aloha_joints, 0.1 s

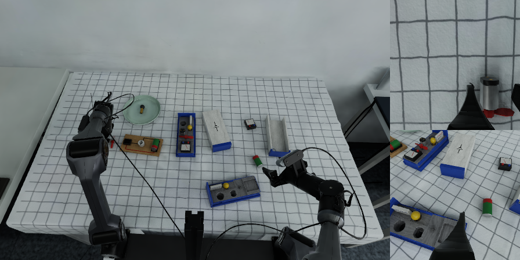R joints -28 53 -28 59 56 -89, 238 -246 167, 65 44 -62, 55 -84 -1, 70. L joints 12 118 -86 17 59 -87, 397 434 34, 0 26 -96, 100 -1 0, 47. Camera -133 21 928, 55 2 -83, 5 -100 1
[0.207, 2.063, -1.502, 0.289, 1.029, -1.522, 0.47, -0.487, 0.916, -0.486, 1.035, 0.971, -1.550, 0.70]

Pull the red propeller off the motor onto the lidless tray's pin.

[0.216, 2.078, -1.473, 0.297, 0.980, -1.530, 0.48, -0.487, 0.916, -0.486, 1.035, 0.971, -1.550, 0.71]
